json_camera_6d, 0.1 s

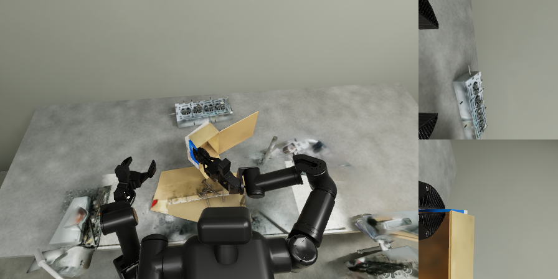R -65 49 1102, -69 -62 38, 72 -58 37, 3. L -318 91 1141, 17 -65 74, 99 13 -11, 105. Camera 1244, -3 -55 -83
{"right": {"position": [-0.065, 0.049, 1.102], "rotation": [0.013, -0.529, -0.848, 0.724, -0.581, 0.373], "gripper": 0.003}, "left": {"position": [-0.318, 0.091, 1.141], "rotation": [0.022, -0.753, -0.658, 0.985, 0.128, -0.114], "gripper": 0.105}}

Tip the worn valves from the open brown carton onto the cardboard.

{"right": {"position": [-0.071, 0.016, 1.119], "rotation": [-0.107, -0.619, -0.778, 0.724, -0.585, 0.365], "gripper": 0.000}, "left": {"position": [-0.318, 0.091, 1.141], "rotation": [0.022, -0.753, -0.658, 0.985, 0.128, -0.114], "gripper": 0.105}}
